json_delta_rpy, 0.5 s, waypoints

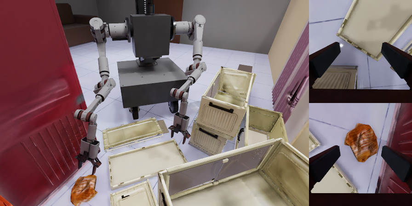R 682 -515 151, 20 -30 -93, -52 -84 16, 77. L 615 31 166, 6 -7 -100, -80 -61 -1, 78. Camera 1217 -275 906, -80 20 -56, 25 97 0

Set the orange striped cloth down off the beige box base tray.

{"done": true}
